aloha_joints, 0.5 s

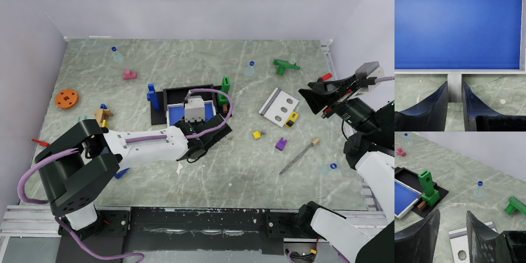R joints -24 70 30 38 -64 -1, 339 -295 233, 78 63 0, 63 -78 0, 33. L joints -57 112 66 -22 -39 -56, 289 16 28, 69 9 -72, 13 -99 0, 16. Camera 1 -1 720, 39 1 -92, 1 -100 0
[-0.998, 1.949, 1.149, -0.378, -0.681, -0.984, 0.18, -0.420, 1.220, 0.531, 0.657, -1.113, -0.025, 0.36]

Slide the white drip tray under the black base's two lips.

[-0.948, 1.973, 1.191, -0.373, -0.656, -0.935, 0.00, -0.420, 1.220, 0.531, 0.658, -1.113, -0.025, 0.37]
